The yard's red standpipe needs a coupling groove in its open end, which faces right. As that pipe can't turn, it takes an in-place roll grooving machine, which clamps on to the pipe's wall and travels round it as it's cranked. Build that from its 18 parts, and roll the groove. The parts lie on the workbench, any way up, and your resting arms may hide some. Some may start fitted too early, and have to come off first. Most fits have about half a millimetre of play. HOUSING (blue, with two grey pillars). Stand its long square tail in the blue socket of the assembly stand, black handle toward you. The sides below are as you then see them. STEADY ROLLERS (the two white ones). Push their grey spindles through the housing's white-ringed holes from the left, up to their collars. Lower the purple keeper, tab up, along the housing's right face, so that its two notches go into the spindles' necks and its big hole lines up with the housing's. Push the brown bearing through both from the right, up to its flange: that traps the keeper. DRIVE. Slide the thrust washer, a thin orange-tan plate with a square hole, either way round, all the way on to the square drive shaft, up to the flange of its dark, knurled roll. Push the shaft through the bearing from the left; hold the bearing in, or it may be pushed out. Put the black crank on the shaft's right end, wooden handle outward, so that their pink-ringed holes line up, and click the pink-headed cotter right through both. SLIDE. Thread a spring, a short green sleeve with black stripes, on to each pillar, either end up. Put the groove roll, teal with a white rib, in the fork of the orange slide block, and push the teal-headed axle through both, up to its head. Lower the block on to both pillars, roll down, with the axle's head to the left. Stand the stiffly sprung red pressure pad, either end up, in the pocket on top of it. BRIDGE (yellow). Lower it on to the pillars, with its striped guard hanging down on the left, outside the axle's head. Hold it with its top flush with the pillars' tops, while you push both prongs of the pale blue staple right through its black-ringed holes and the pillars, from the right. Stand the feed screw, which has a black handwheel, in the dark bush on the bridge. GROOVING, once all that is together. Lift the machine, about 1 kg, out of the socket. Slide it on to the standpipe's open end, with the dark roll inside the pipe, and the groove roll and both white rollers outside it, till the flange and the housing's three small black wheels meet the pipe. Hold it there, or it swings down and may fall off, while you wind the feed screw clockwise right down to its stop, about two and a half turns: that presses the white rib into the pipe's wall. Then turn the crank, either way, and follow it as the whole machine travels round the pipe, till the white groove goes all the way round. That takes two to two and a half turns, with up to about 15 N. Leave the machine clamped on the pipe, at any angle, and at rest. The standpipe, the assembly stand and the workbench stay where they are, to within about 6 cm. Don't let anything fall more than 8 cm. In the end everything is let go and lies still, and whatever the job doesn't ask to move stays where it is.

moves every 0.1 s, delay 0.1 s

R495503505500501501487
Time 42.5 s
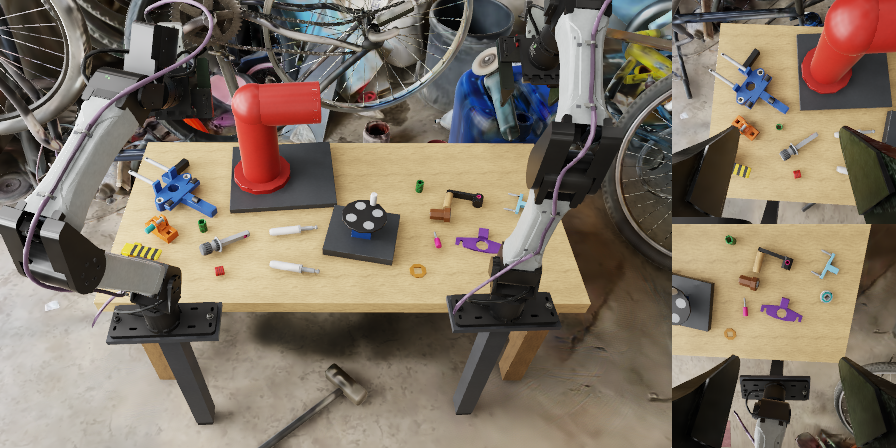C548 R592658469497588547600501504087 L431658462495555584600501506087

R489507510500503503487
R474519517497503506479
R459529524495503508487
R445542526491503509480
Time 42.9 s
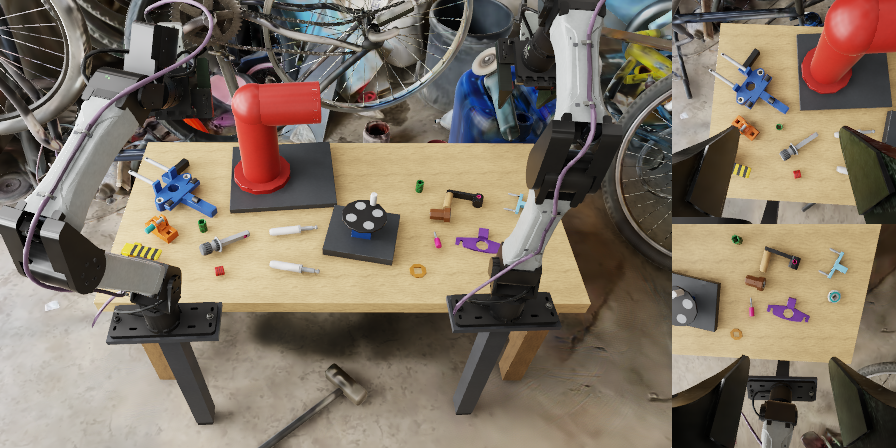C548 R585663471493590544600505504062 L431658462495555584600501506087

R437549526489504508487
R433552521487505507479
R432552518487505505486
R432553513486506502492
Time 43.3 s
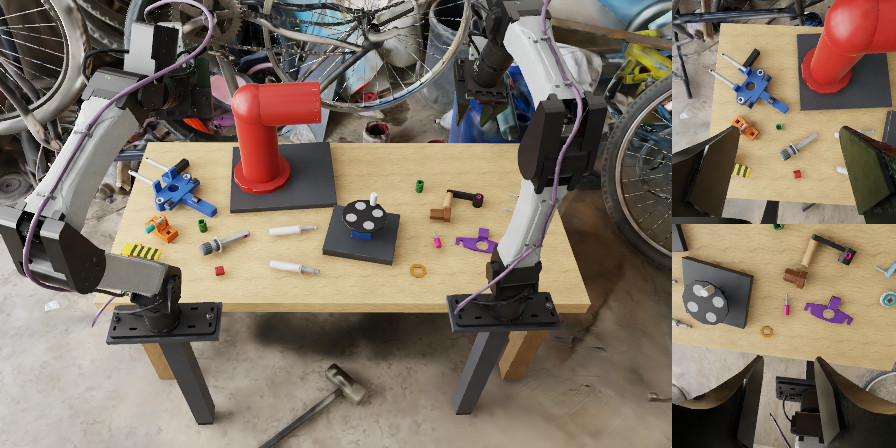C548 R564680476486595527599513505036 L431658462495555584600501506087

R432554508486506500500
R433555503485506498500
R435556499485506496500
R439552498487505495500
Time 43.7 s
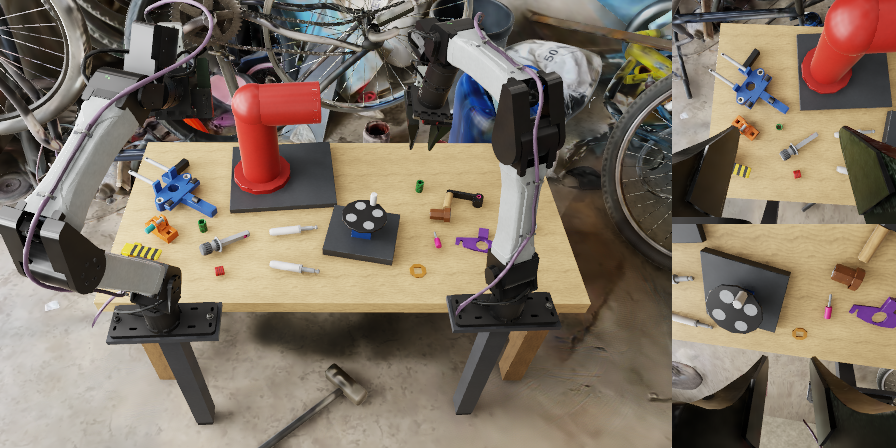C548 R542699476488599509599512503036 L431658462495555584600501506087

R441546500491504495500
R452536501496503497500
R464530500499503498500
R482521496499503498500
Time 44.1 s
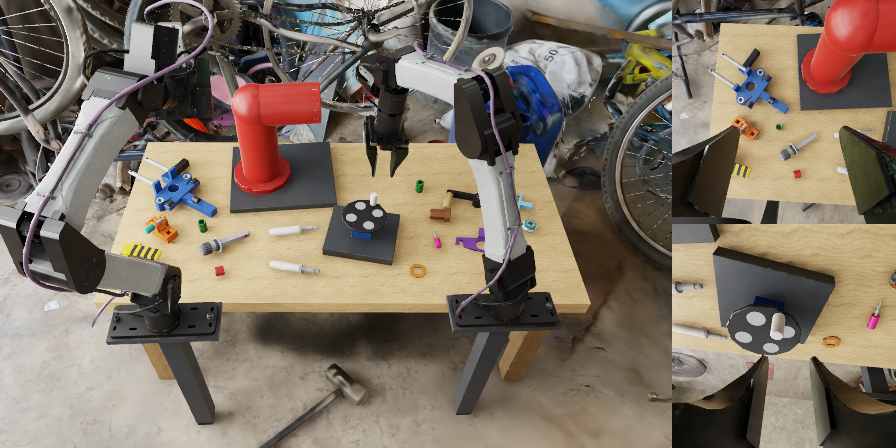C548 R525715475492600499600508503036 L431658462495555584600501506087

R494515493499502497500
R500511492498501496500
R502509492498501496500
R500505495499501497500
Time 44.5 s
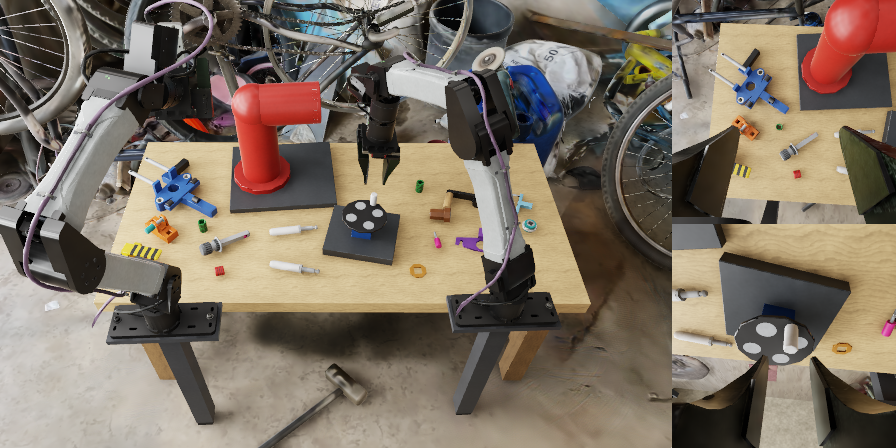C548 R523717474492600499600508502036 L431658462495555584600501506087

R501505495499501497500
R501504495498500497500
R501504494498500497500
R501503495498500497500
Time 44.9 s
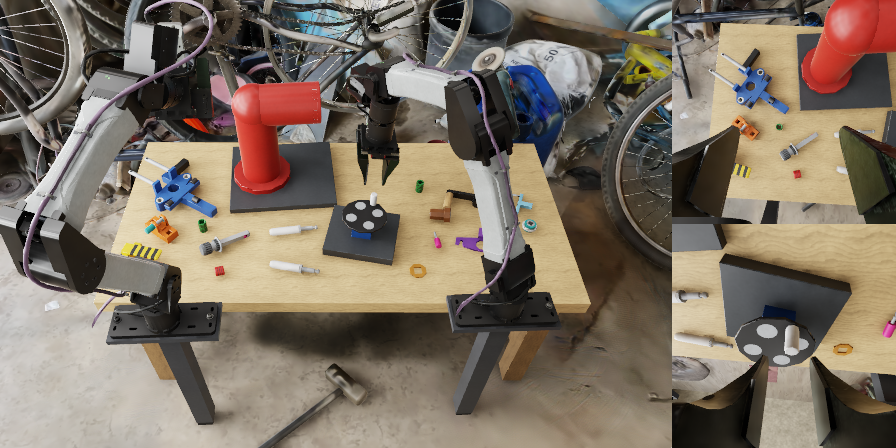C548 R523718474493600500600507502036 L431658462495555584600501506087

R502503495498500497500
R503503496498501498500
R503502497
R503501497
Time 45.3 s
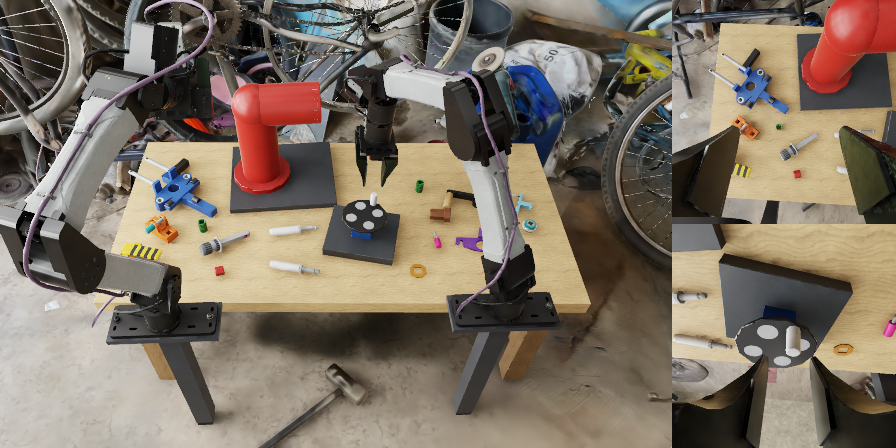C548 R523718474494600500600506501036 L431658462495555584600501506087

R503501497
R503500497
R503500498
R502500498
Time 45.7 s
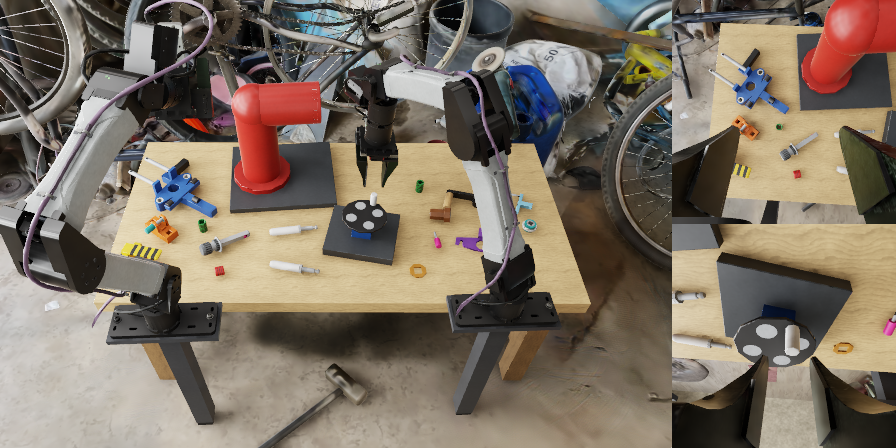C548 R523718473494600499600506501036 L431658462495555584600501506087

hold
hold
hold
hold
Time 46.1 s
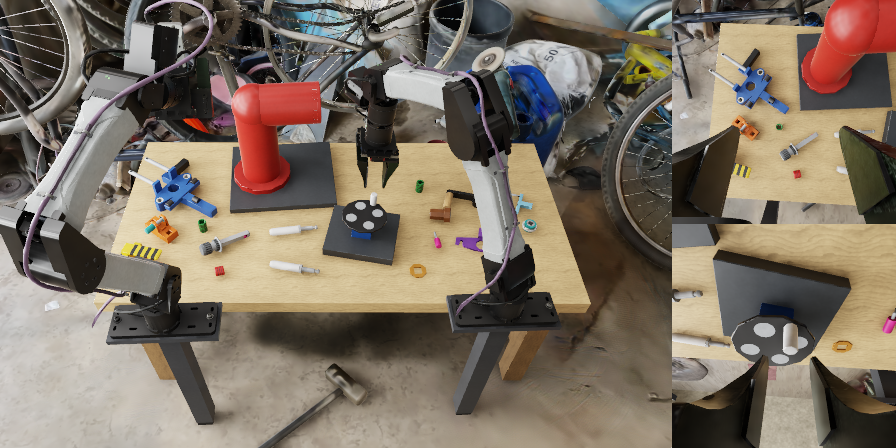C548 R524719473495600498600505501036 L431658462495555584600501506087

hold
R499504501
R498507501500499500500
R497511501
R495514501502500501500
R494515500503500502495
R491515502504500503495
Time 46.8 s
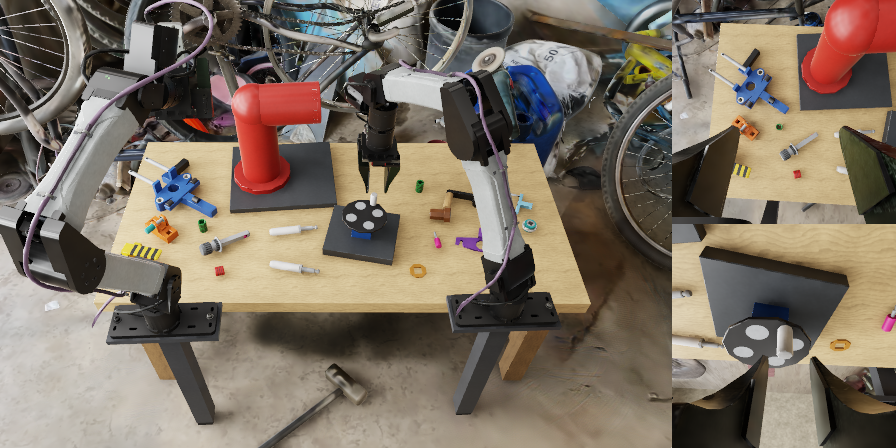C548 R525723470498600494600502500035 L431658462495555584600501506087

R489512504506499504500
R488510505506499504500
R490508502505499503500
R491505502504499503500
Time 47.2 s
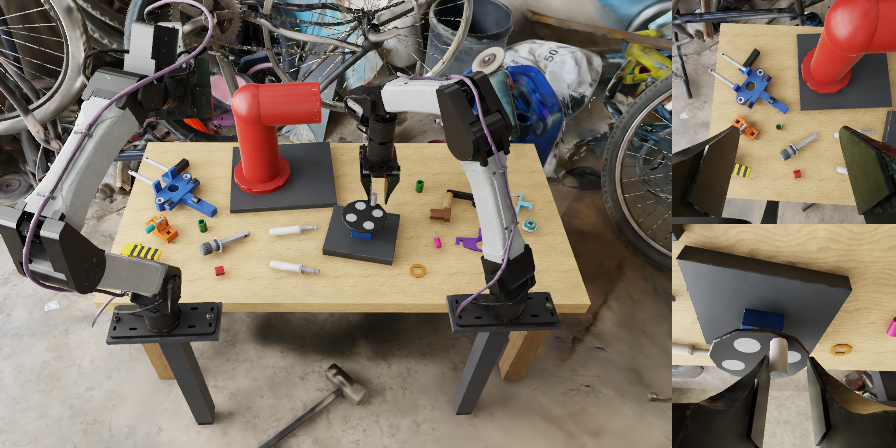C548 R526728468499600493600501500032 L431658462495555584600501506087

R491502504505499503500
R491499506505499503500
R490497508505499504500
R490496508505499504500
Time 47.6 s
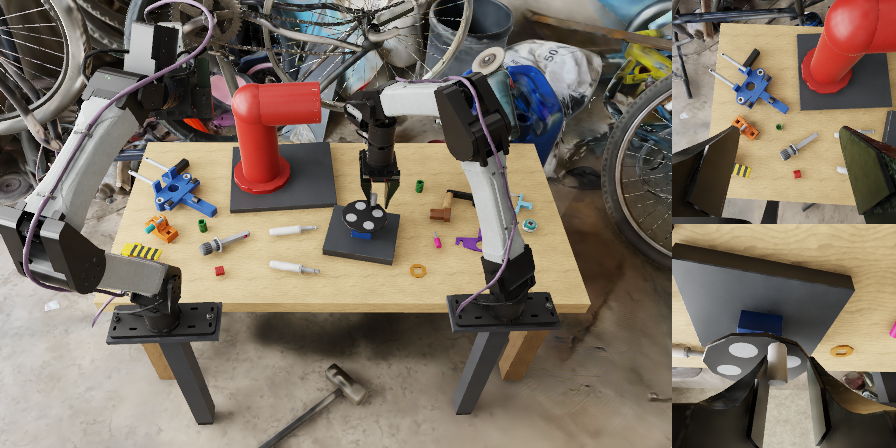C548 R526729466499600492600501500032 L431658462495555584600501506087

R490496508505499504500
R490496508505499504500
R491496507505499503500
R493496505504500502500
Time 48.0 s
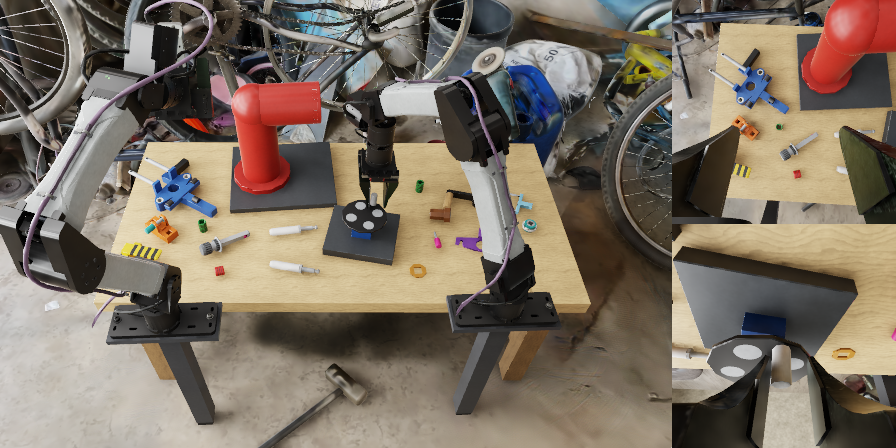C548 R525729467498600494600502501032 L431658462495555584600501506087

R496496504503500502500
R498496503
R500496503
R501496502
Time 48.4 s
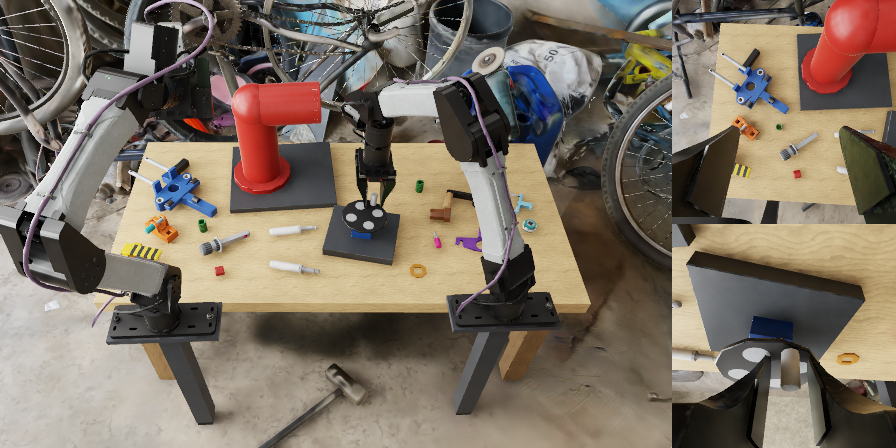C548 R523729468496600496600504501032 L431658462495555584600501506087

R501496501
R501496501
R501496501
R501497501
hold
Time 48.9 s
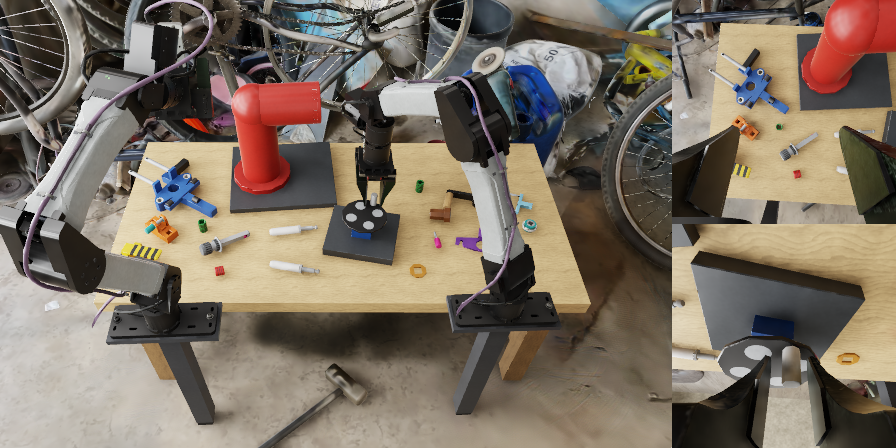C548 R523728468496600497600504501032 L431658462495555584600501506087

hold
R501500500500500500469
R501500500500500500469
R501500500500500500485
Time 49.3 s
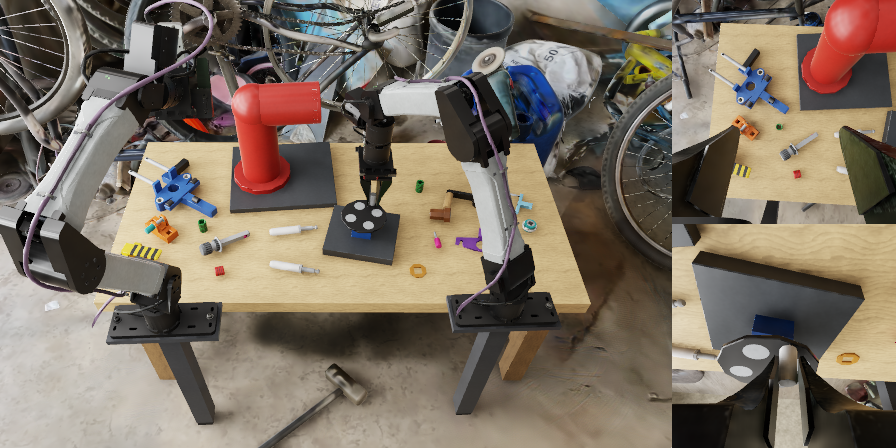C548 R523728468496600497600504501014 L431658462495555584600501506087

R501500499500500500486
R501500499499500500486
R500500499499500500486
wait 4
R503494496498500499490
R506488492496500497490
R506480492496500497490
R506473493497500498490
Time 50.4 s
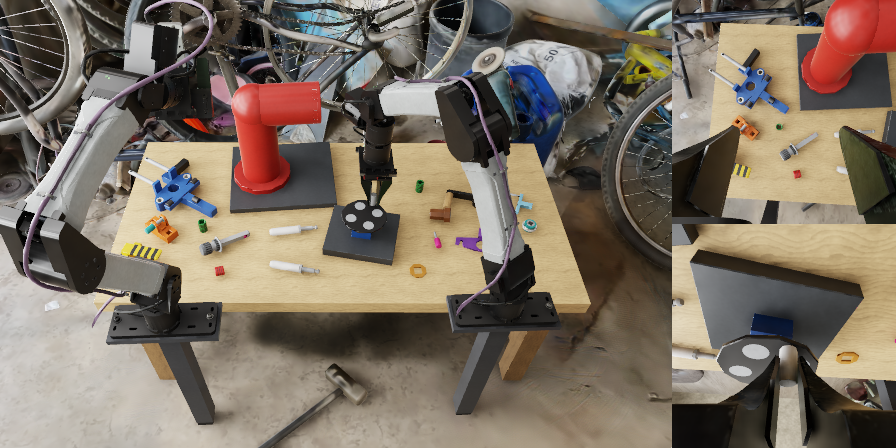C548 R524727468497600496600503501014 L431658462495555584600501506087

R505469494497500498490
R505467494
R505468499500501498490
R506470502502502497490
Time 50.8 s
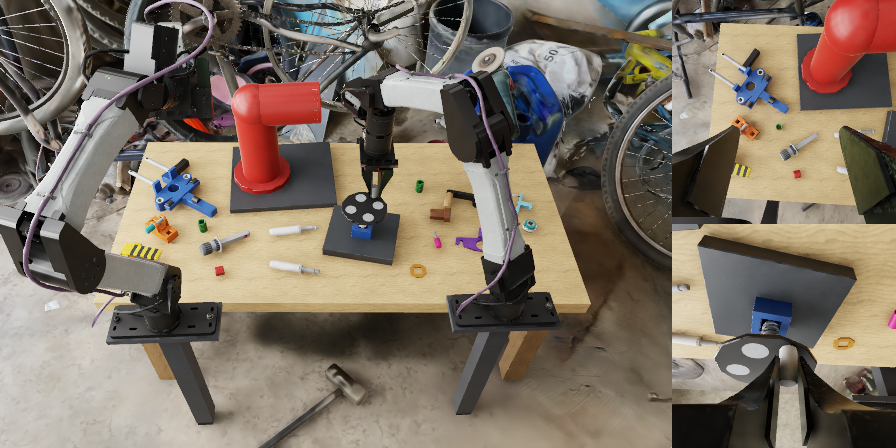C548 R524719468497600497600503501014 L431658462495555584600501506087

R510473519510507494490
R513475534517512492490
R519477559530521489490
R525477578540528487490
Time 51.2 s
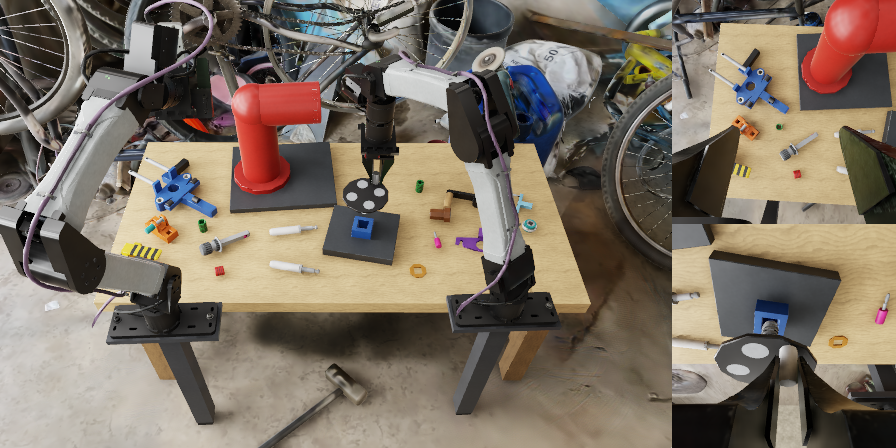C548 R527714477506599512599495491014 L431658462495555584600501506087

R529481590547533488490
R529483597551535490490
R529489592551535492490
R530497583548534493490
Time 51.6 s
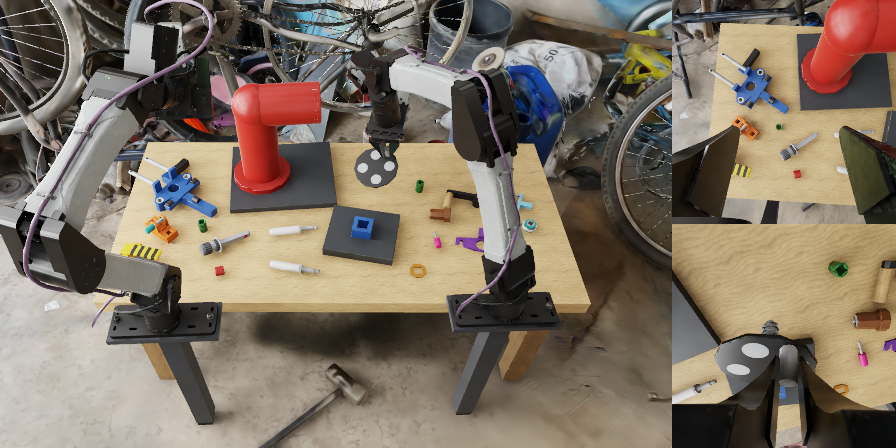C548 R534711498524587543593493463014 L431658462495555584600501506087

R530509569542531493490
R529517560538529494490
R524530543527522494490
R520542527517516494490
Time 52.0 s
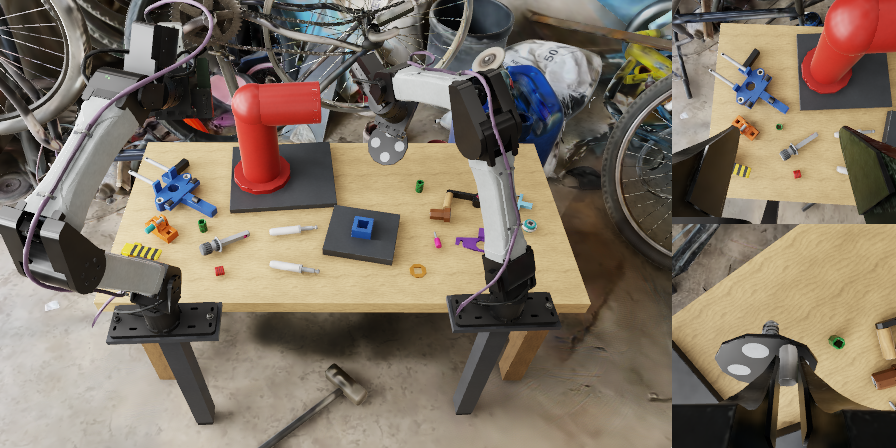C548 R543714512542567561580504440014 L431658462495555584600501506087

R515541513508509494490
R512535506503505494490
R508522507503504496490
R506515508503504497490
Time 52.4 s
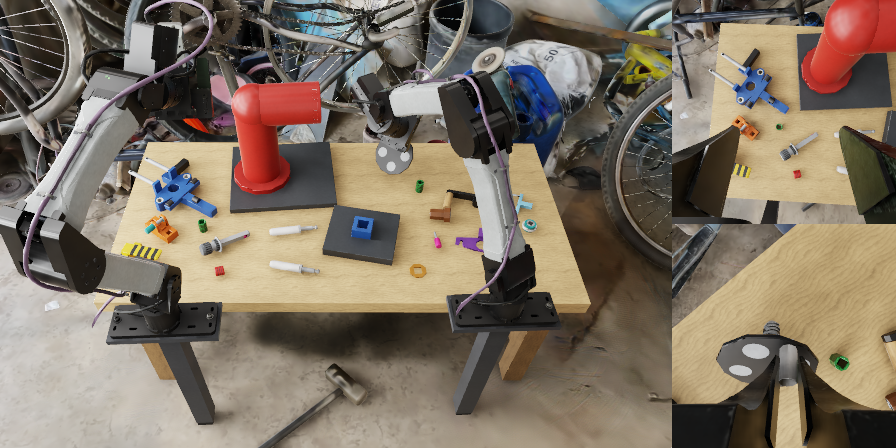C548 R545723512547565560578502437014 L431658462495555584600501506087

R506513508503504497490
R506514508503503497490
R506514508503503496490
R506514508503503496490
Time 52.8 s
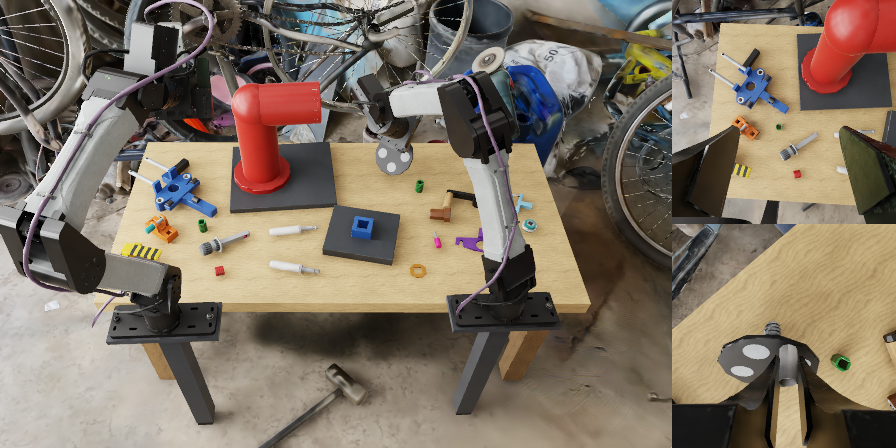C548 R546724513548563561577503436014 L431658462495555584600501506087

R506512506502503497490
R504506504501502498490
R502500502
R500499501
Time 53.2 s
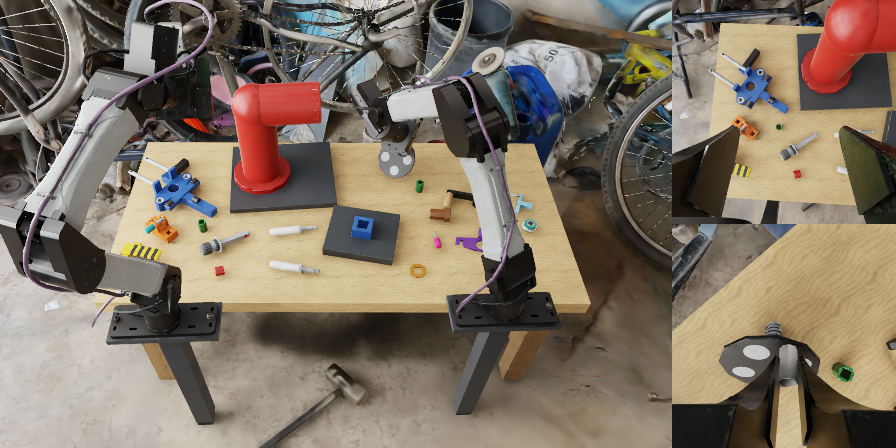C548 R547727514551562560576501435014 L431658462495555584600501506087

hold
hold
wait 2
R498502501501501502490
R497503502503503505490
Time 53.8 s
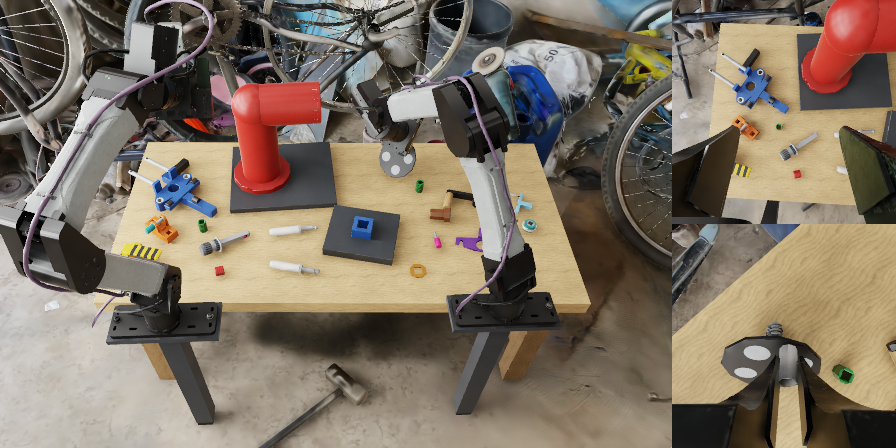C548 R547726514551561560575503434014 L431658462495555584600501506087

R498507501504504506490
R499510499503504506490
R501512496501503504490
R502511496500502503490
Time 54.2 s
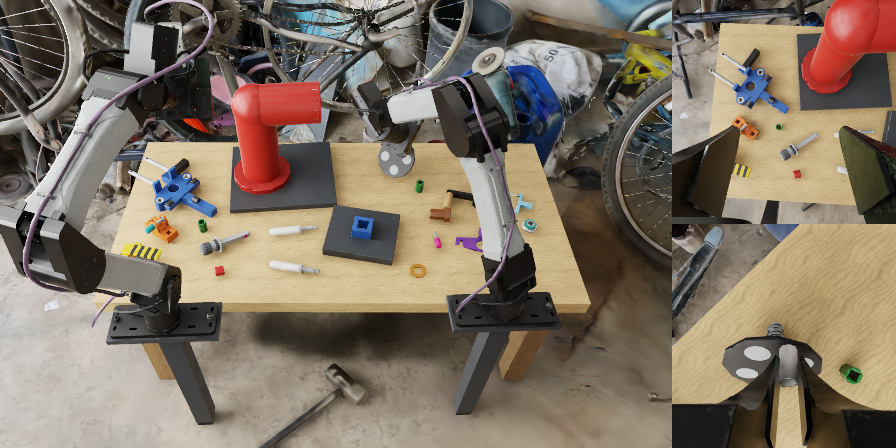C548 R547728514551561561572508431014 L431658462495555584600501506087

R501508497
R501506498
R501504499
R501504498
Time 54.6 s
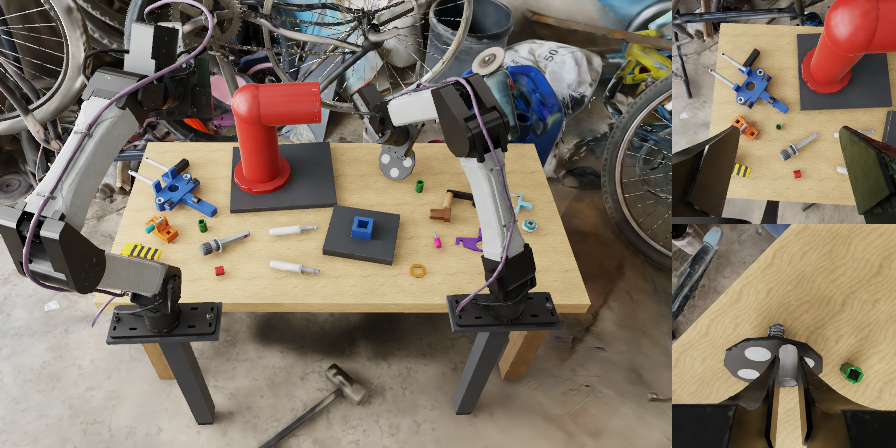C548 R547729514551561561572509431014 L431658462495555584600501506087

R501504498
R500504498
R499502499
R499502499
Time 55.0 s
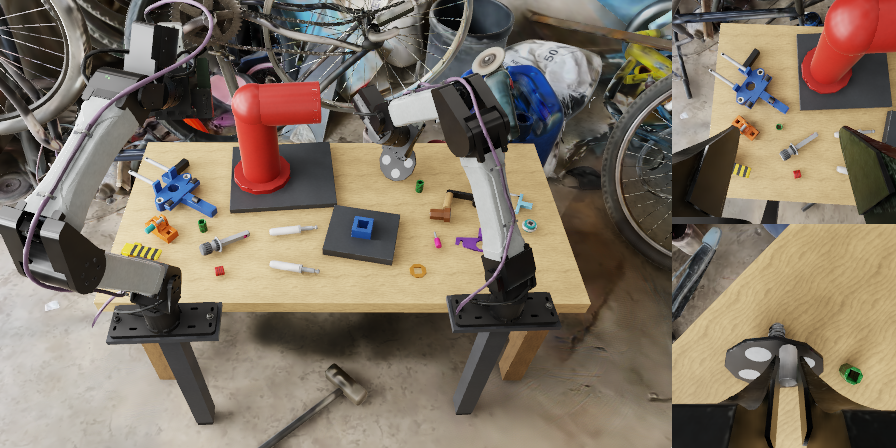C548 R548730514551561560571509431014 L431658462495555584600501506087

R499502499
R499502498
R499502498
R499502498
R499502498
R499502498
R499502498
R498502498
R498501498499500500524
R498501498499500500524
R499501499499500500520
hold
R503499500
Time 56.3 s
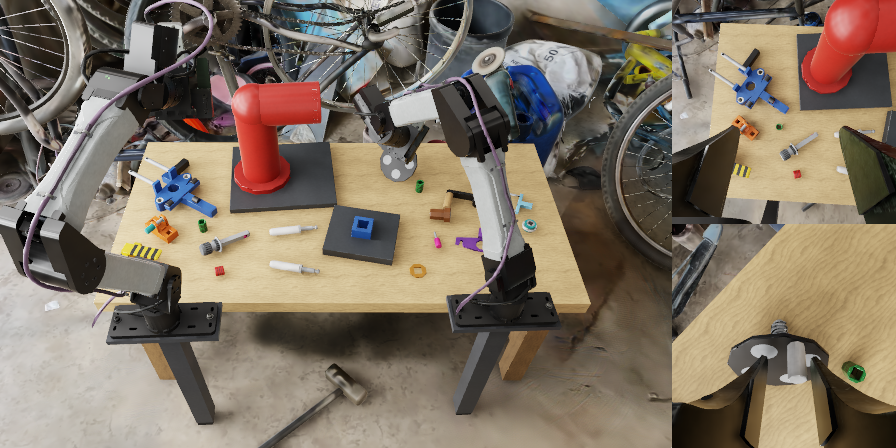C548 R547730514549563560571510431038 L431658462495555584600501506087

R502499500
R502499500
R502499501
R502498501
R502497501
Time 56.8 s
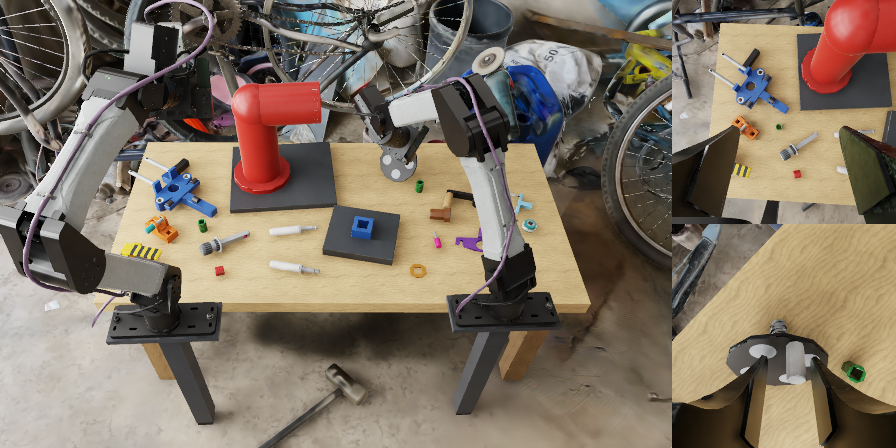C548 R547731514550563560571509431038 L431658462495555584600501506087

R502496502
R501496502
R500496502
R499497502
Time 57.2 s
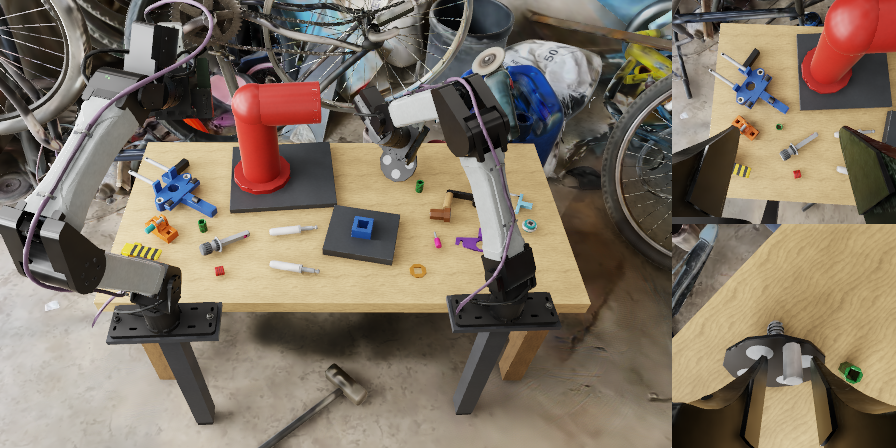C548 R548731513551562559571508430038 L431658462495555584600501506087

R499497502
R499498502
R499498501
hold
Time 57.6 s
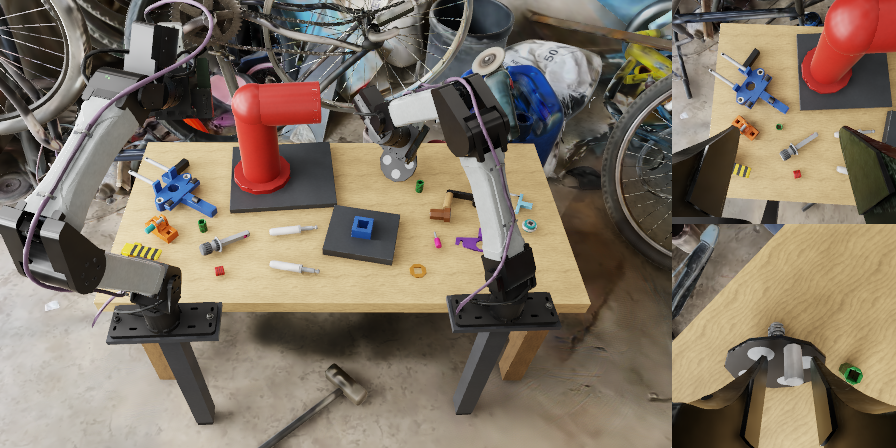C548 R548730514551562560571509430038 L431658462495555584600501506087

hold
L499504506498503503488
L499509513495506507488
L493524528488510513481
L489535540483514517488
L482547551478517517481
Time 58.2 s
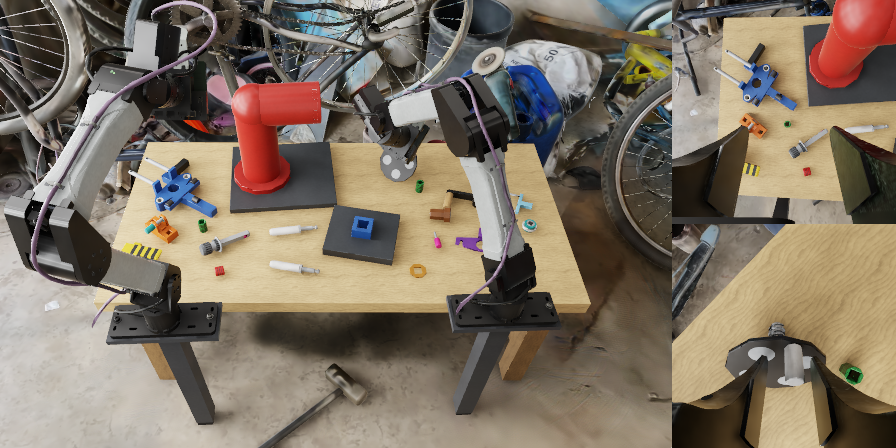C548 R548730514551562560571509430038 L427669470491568573599514499062

L478550556476520516488
L474551555476522512481
L473551554477522509488
L473556548476523505493
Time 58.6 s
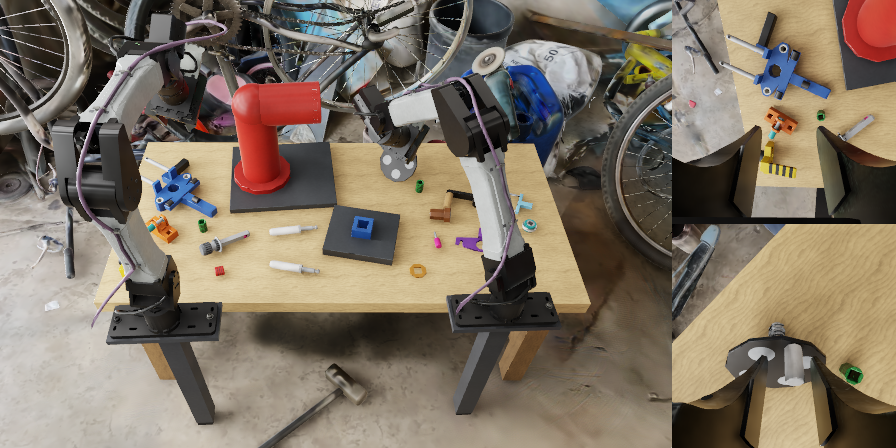C548 R548730514551562560571509430038 L418687485491584553596522482041

L473560542474522502500
L472563536474521498500
L472566531474520496500
L474562526478518494500
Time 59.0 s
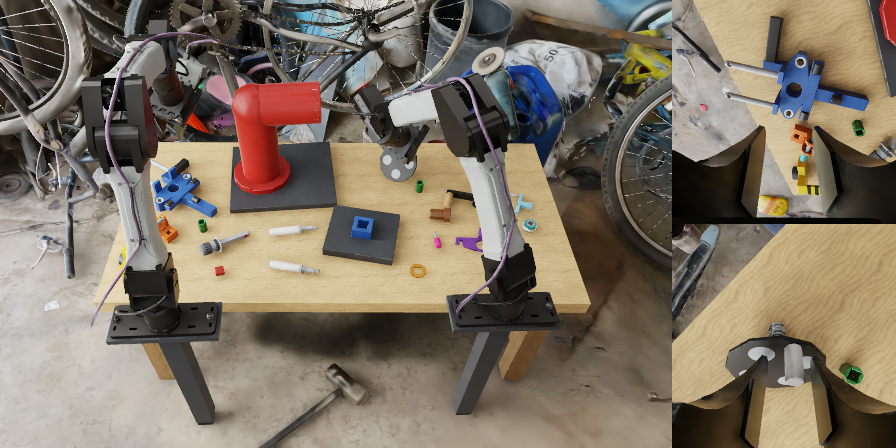C548 R548730514551562560571509430038 L407708502497595532591516462041

L477558522482515493500
L484547515488511494500
L490539511492508495500
L498529501494506496500
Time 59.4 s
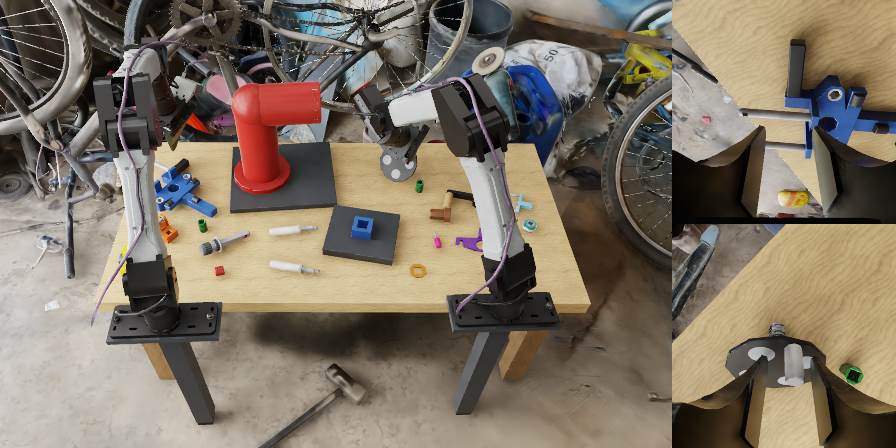C548 R548730514551562560571509430038 L399725512502598522587509452041

L503523496494504496500
L504516494495503497500
L504514493495502497500
L503513493495502497500
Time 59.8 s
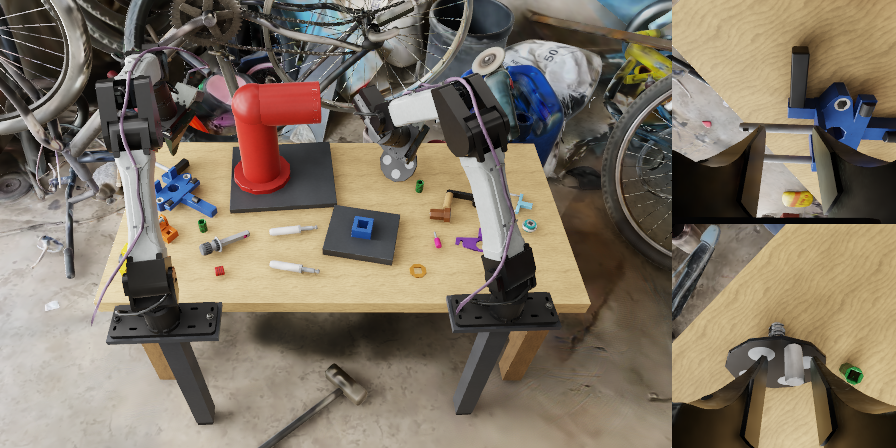C548 R548730514551562560571509430038 L399728512503598520586507450041

L503513493495502497500
L503514493495502497500
L504514493495502497500
L503511493495501497500
L502507494497501498500
L501501496
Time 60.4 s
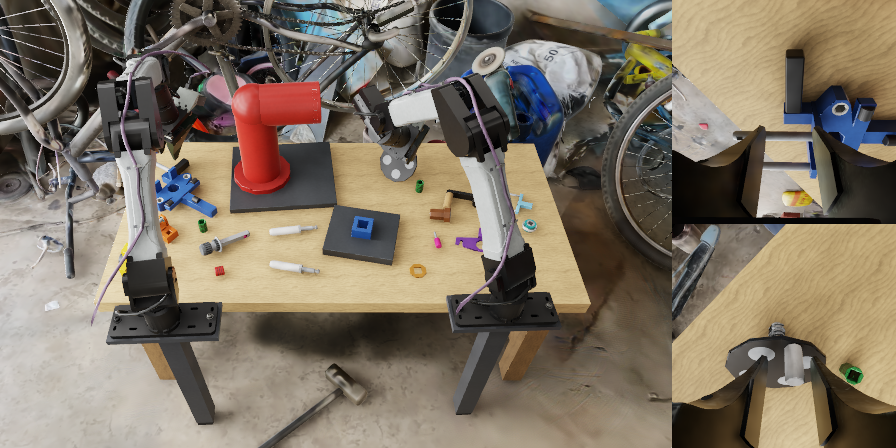C548 R548730514551562560571509430038 L400732512506598518586504449041

L500498497
L499498497
L499498496
L499498497
